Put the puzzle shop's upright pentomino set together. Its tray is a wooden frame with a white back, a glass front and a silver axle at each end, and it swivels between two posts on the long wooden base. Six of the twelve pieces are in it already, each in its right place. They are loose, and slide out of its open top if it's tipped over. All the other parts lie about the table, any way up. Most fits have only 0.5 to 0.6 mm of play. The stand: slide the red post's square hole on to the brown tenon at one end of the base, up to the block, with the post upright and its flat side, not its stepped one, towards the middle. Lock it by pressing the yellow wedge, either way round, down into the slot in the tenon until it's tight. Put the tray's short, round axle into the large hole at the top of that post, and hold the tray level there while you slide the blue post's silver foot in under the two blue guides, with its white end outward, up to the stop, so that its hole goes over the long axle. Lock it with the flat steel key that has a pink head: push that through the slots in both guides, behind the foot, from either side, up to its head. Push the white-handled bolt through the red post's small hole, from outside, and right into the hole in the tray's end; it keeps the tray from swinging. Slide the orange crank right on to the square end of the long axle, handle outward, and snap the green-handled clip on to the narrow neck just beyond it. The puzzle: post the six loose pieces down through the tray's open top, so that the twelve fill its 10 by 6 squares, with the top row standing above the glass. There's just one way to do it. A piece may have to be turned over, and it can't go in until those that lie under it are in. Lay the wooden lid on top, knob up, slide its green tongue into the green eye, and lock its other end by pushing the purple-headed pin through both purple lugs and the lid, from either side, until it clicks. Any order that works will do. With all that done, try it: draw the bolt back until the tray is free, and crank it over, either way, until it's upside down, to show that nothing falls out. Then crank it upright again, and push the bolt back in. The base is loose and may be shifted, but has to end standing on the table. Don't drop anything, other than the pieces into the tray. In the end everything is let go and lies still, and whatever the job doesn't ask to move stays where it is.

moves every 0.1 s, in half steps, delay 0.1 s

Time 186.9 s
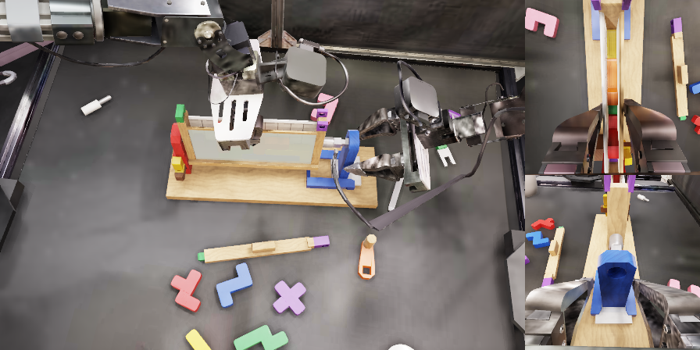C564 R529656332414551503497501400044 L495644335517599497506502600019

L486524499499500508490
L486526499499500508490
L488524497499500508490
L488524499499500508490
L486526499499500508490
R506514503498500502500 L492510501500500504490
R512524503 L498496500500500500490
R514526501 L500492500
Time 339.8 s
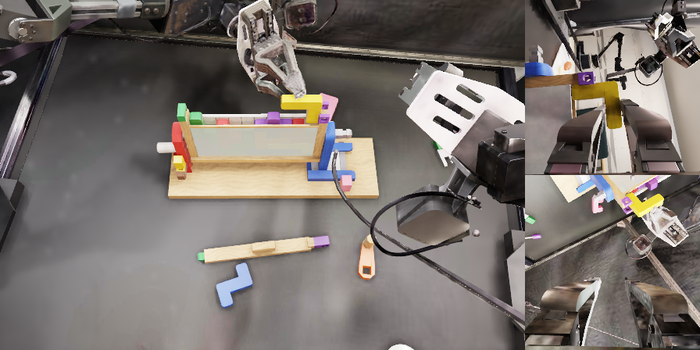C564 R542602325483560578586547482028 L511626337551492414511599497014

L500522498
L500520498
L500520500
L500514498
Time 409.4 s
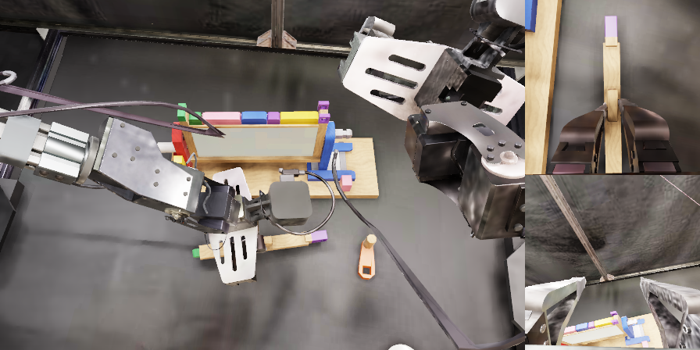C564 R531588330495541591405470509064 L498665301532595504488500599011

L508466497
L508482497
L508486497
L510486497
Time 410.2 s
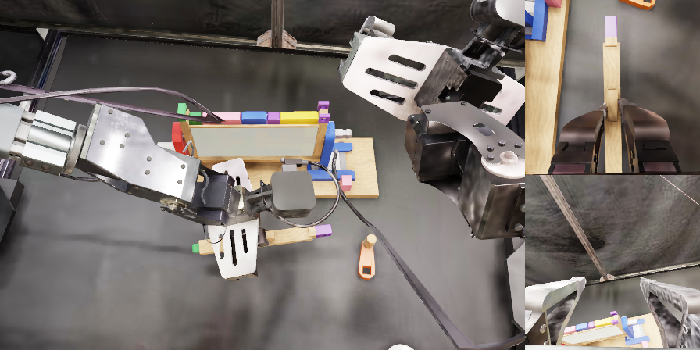C564 R531588330495541591405470509064 L498659301534594504488500599011

hold
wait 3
L480462500
L458424502498502500490
L444396505
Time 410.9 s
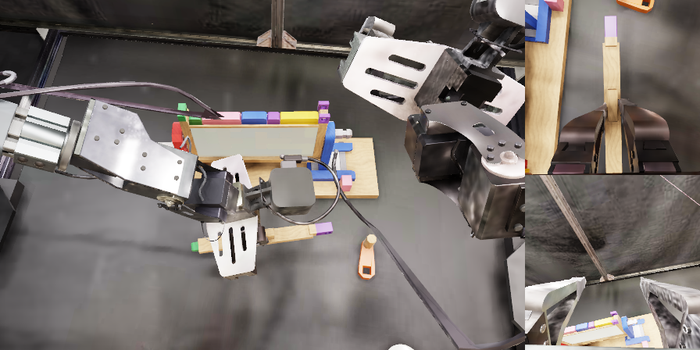C564 R531588330495541591405470509064 L498654301535594504488500599011

L434400508496500502490
L431404512494500505490
L433408518495502506490
L435414536491502507490
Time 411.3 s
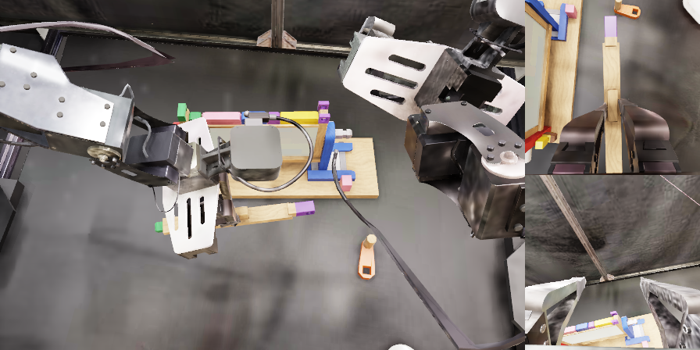C564 R531588330495541591405470509064 L488634302536593501490503599011

L440416551486502505490
L460440570484502503490
L477466578482504504490
L487486577482504504490
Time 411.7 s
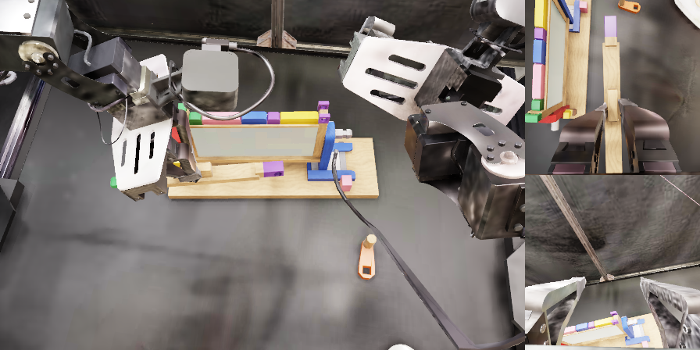C564 R531588330495541591405470509064 L479620311534594493494510599011

L501496576482504504490
L515504577480504504490
L523512574480504504490
L542512565482502504490
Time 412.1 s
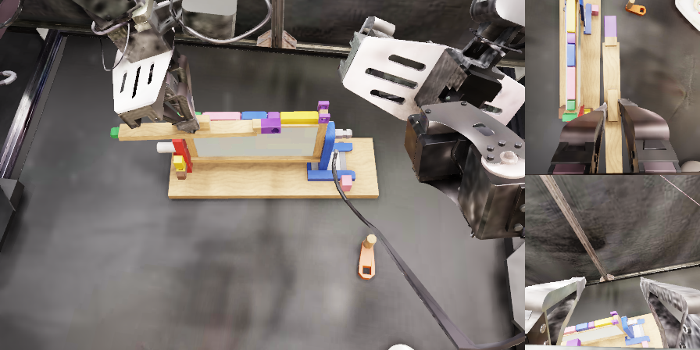C564 R531588330495541591405470509064 L479617324534593483498519598011

L557512549486502505490
L561512535488504505490
L548512522490504503490
L540520517492502503490
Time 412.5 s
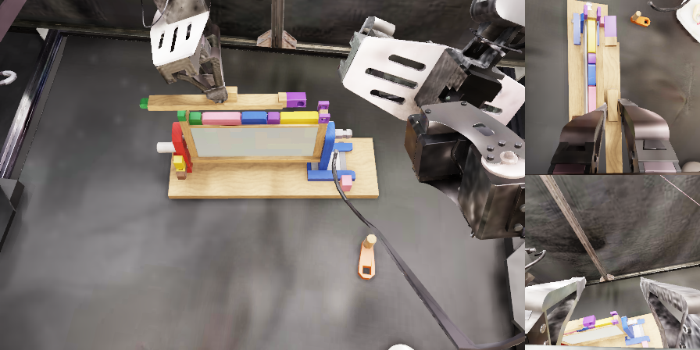C564 R531588330495541591405470509064 L488617333532591476500526597011

L531526515
L529528512
L525526508
L521524506
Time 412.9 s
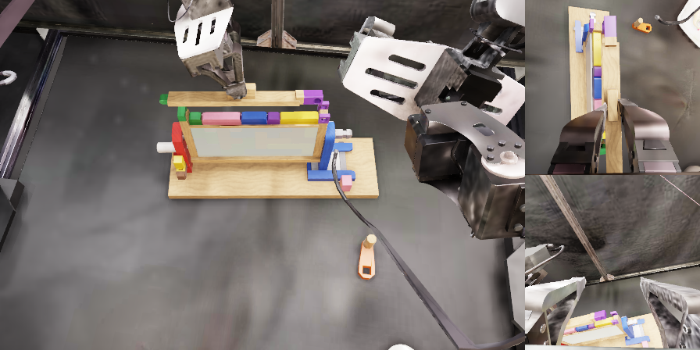C564 R531588330495541591405470509064 L492619335532591474500527596011

L518522504
L519522506
L518520504496500502490
L518520504
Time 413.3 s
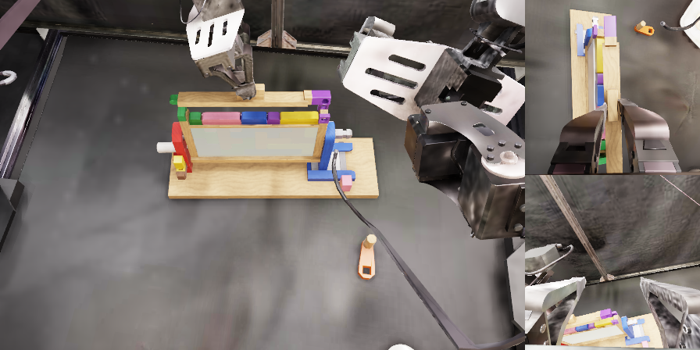C564 R531588330495541591405470509064 L495620336532591474500527596011

L512518503
L508514501
L504514500
L502514500
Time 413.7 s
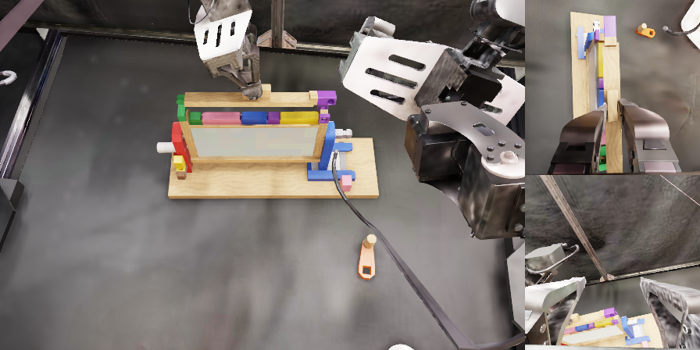C564 R531588330495541591405470509064 L496621337532591474500527596011

L502514500
L502512500
L502510500
L500506502
hold
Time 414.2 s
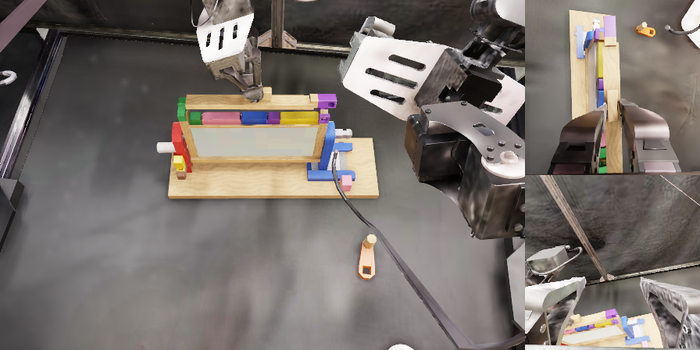C564 R531588330495541591405470509064 L497622337531591473500528596011

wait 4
L500504498
L500510500500502500490
L502516498
L500518498500502500490
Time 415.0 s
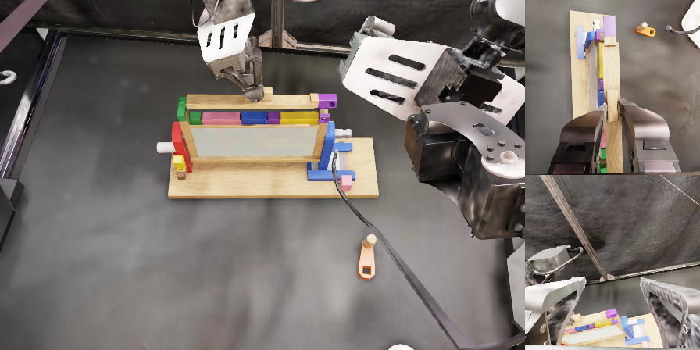C564 R531588330495541591405470509064 L497623337531591473501528596011

L498516498
L496514496
L496512496
L496510496
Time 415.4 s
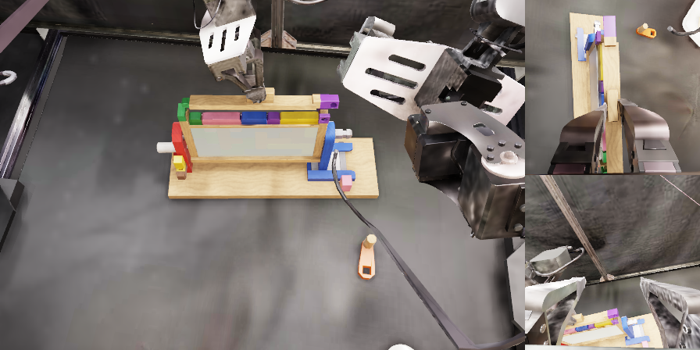C564 R531588330495541591405470509064 L498623337532591473502528596011

L494510497
L494510497
L496506498
L498504498
hold
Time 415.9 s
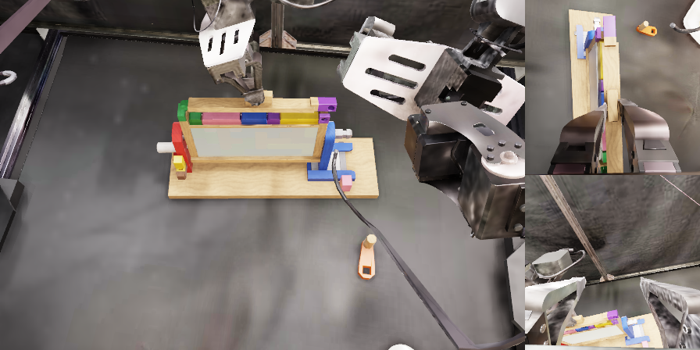C564 R531588330495541591405470509064 L497625337531591473501528596011

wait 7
L500502500
L500506498
L500508500
L500506500500502502490
L502504500
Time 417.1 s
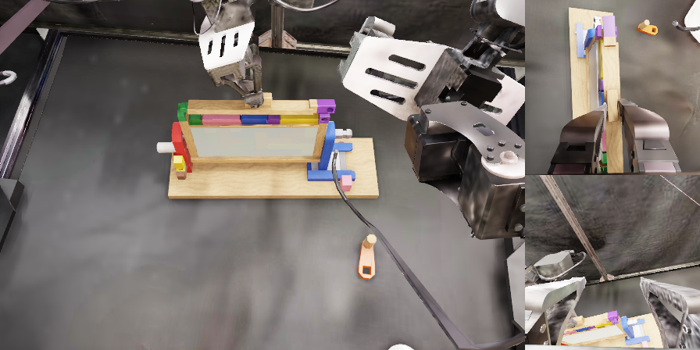C564 R531588330495541591405470509064 L497626337531591473501528596011

L502504500
L502502504
L502502504
L502500502
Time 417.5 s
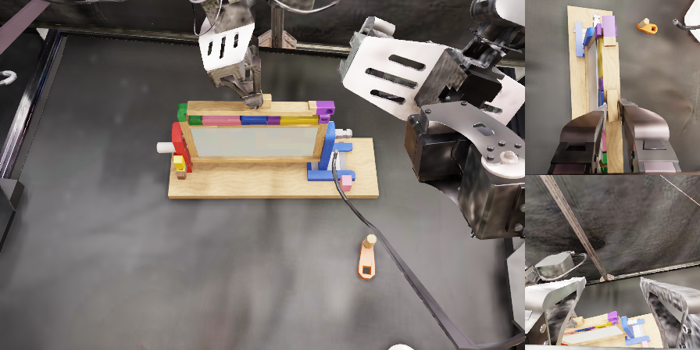C564 R531588330495541591405470509064 L497626337530591472501529596011

hold
hold
L500500504
L501500508504500500490
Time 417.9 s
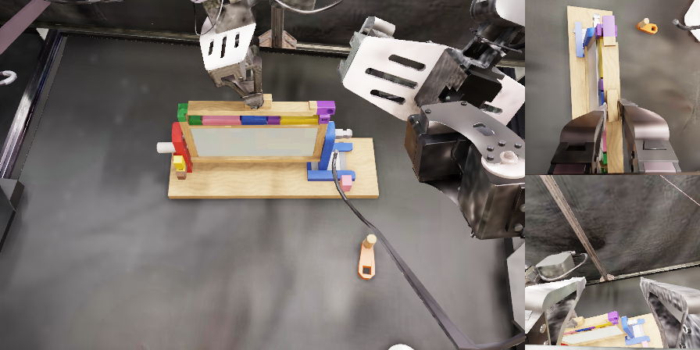C564 R531588330495541591405470509064 L497626337530591472502529596010

L501500508
L501500510504500500490
L501498508506498499490
L501498508508498499490
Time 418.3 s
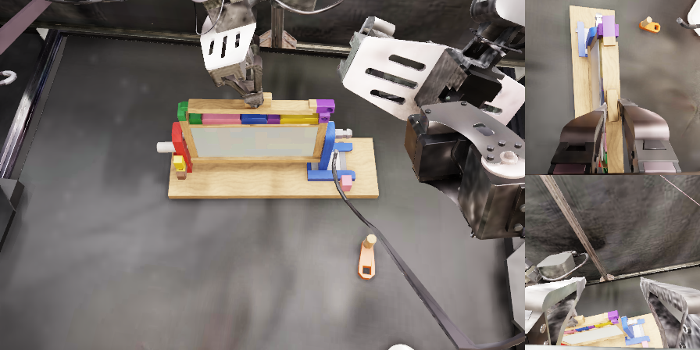C564 R531588330495541591405470509064 L497627338529592474502527596010

L500498504514500499490
L500498504520498500490
L498498502524498500490
L496496500524498498490
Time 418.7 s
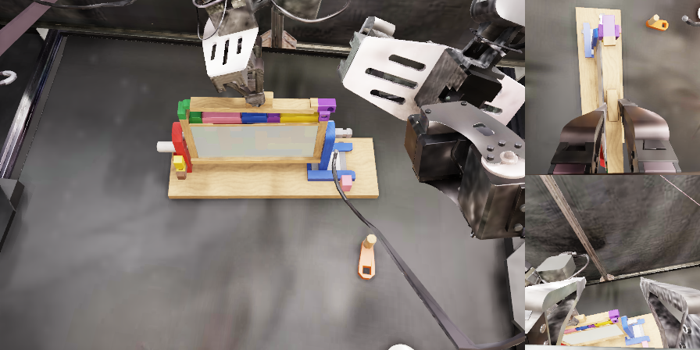C564 R531588330495541591405470509064 L497627338528594483503517599010

L496496498522498498490
L496492496520498498490
L496492496520498500490
L496492496518498500490
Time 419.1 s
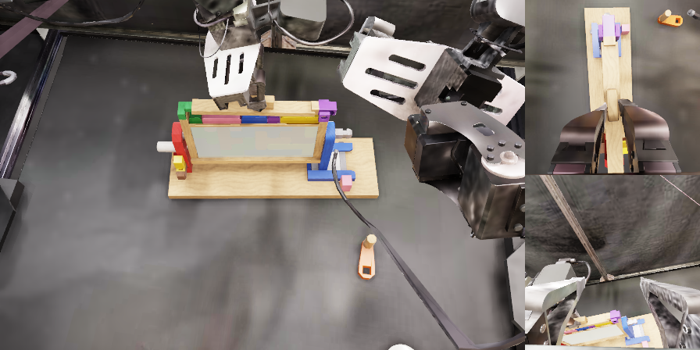C564 R531588330495541591405470509064 L498628338528596493504506600010

L496492496512496501490
L498492496506496501490
L498492498
L498492498
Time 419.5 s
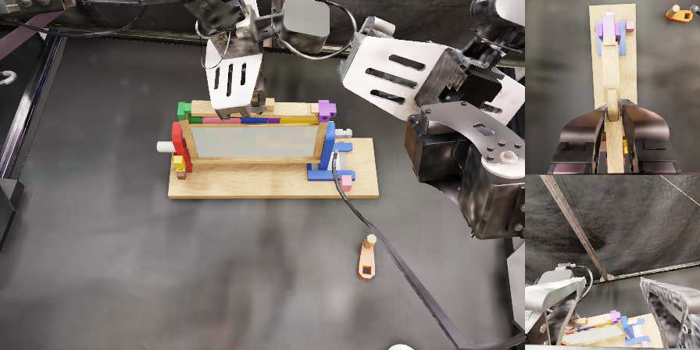C564 R531588330495541591405470509064 L498628337526597500503500600010

L500492500
L498492500
L500490502
L500490500
L500490500
L500492500
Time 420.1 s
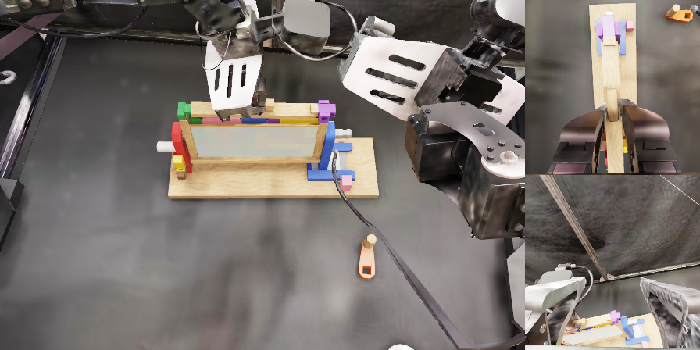C564 R531588330495541591405470509064 L497628337526597500503499600010

L500492502
L500492500
L498494502
L500494500
L500496500
hold
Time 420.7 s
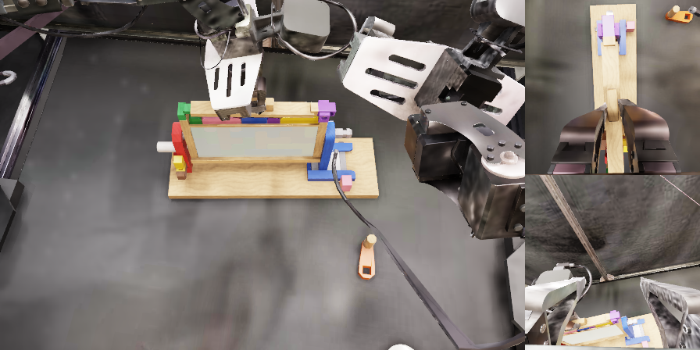C564 R531588330495541591405470509064 L497628337526597500502499600010

hold
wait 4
L502502500496502500490
L504502502
L504504504494504503490
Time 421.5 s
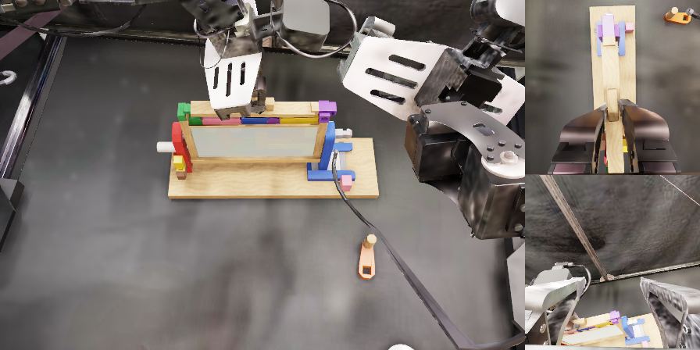C564 R531588330495541591405470509064 L498627337527596500502500600010

L507506507494504505490
L505510508496502504490
L502516504
L502516502
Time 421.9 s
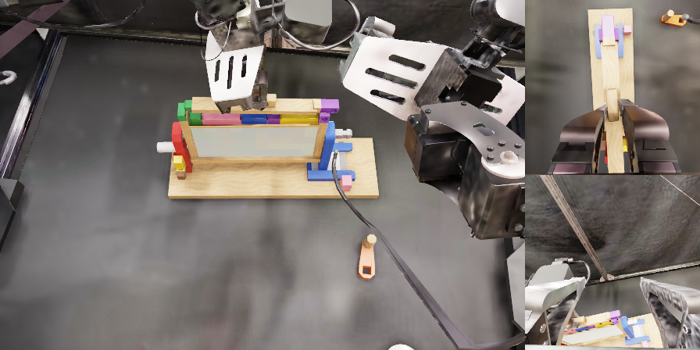C564 R531588330495541591405470509064 L498626337527596497504502600010

L502514502
L502518502
L500512502
L500506502
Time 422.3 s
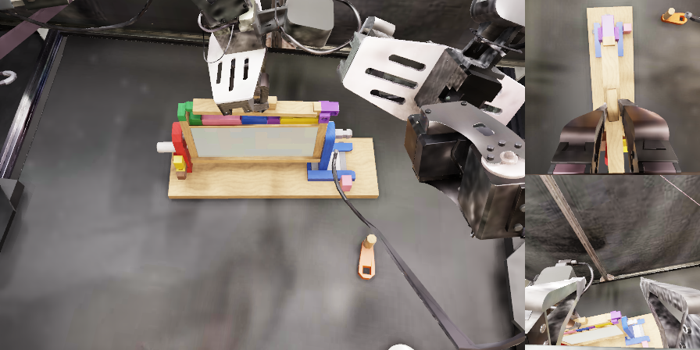C564 R531588330495541591405470509064 L498627337526597497504502600010

hold
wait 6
L500502500
L500506500500502498490
L500508498501502494490
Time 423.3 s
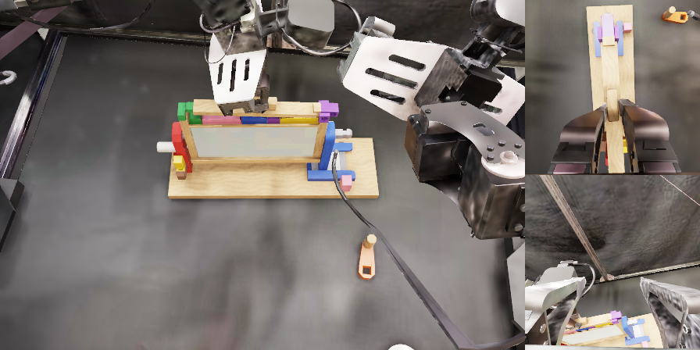C564 R531588330495541591405470509064 L498628337526597497504502600010

L498512498499502494490
L494510499501500492490
L492506499499500488490
L492506499499500492490
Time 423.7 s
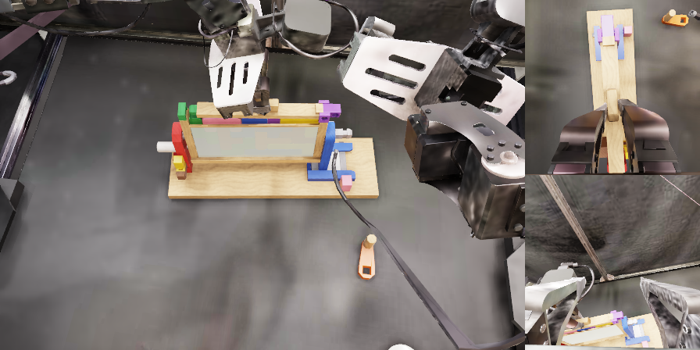C564 R531588330495541591405470509064 L499630337531595497506501600010

L492504497
L494500497
L494500499
L492502497
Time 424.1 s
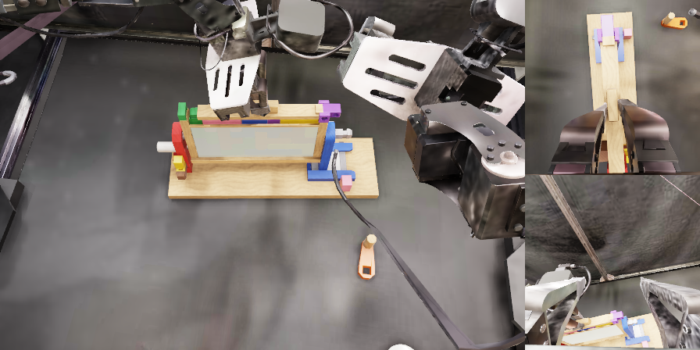C564 R531588330495541591405470509064 L499630337532595497506502600010

L494498497
L494498497
L496498500
hold
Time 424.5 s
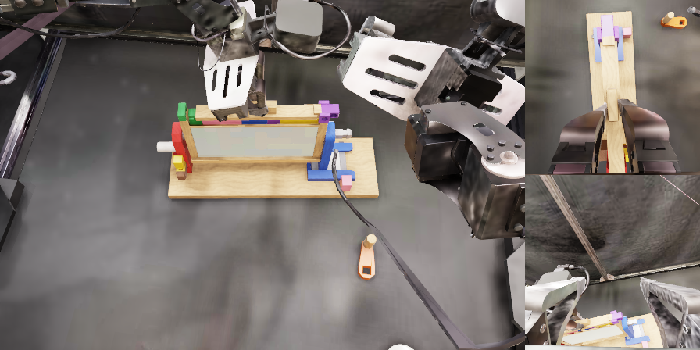C564 R531588330495541591405470509064 L498630337532595496506502600010

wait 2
L498498500
L496496500
L494496499
L492500501
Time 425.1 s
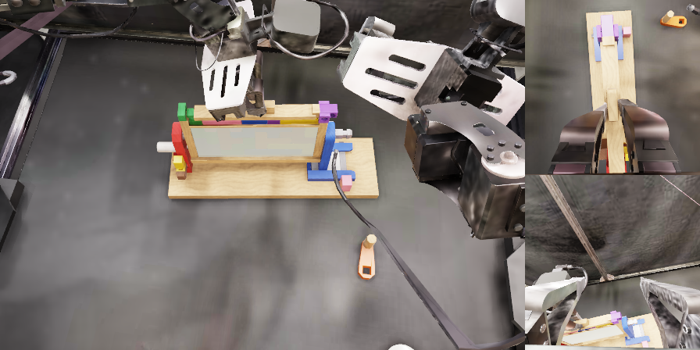C564 R531588330495541591405470509064 L498630337532595497506502600010

L490504501
L488502501
L486502503
L484504505498500502490
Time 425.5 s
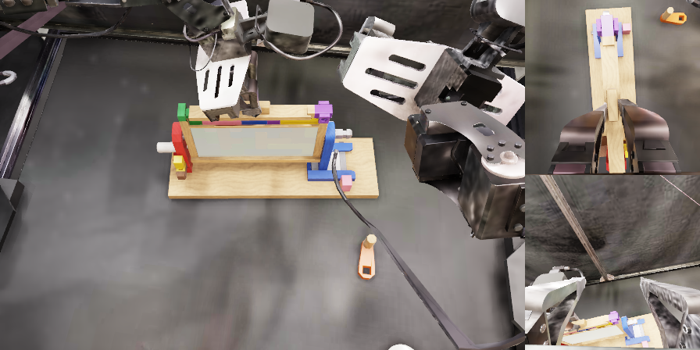C564 R531588330495541591405470509064 L495630337532595496506502600010

L490502503
L494502503
L496502502
L494502505
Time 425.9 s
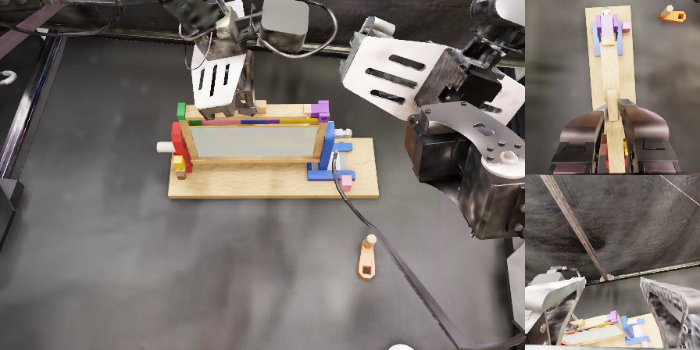C564 R531588330495541591405470509064 L495630337532595496506502600010

L494502503
L494504503
L496502502
L498502502
L498504502
L498502502
hold
L498504502
hold
R511516507493512507473 L492514501500500504490
R523532514485524515473 L486528499499500508490
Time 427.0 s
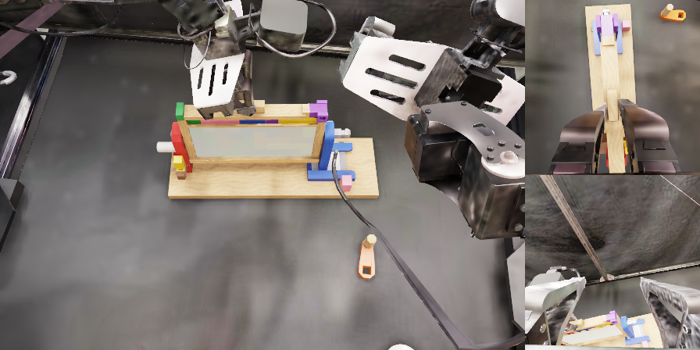C564 R532588330496542590406468510054 L494630337532595496506503600010

R534544521480532520483 L486524501499500508490
R536554521478532520500 L490522501499500508490
R540560523478532520500 L490524503499500508490
R542562524478532520500 L490522501499500508490
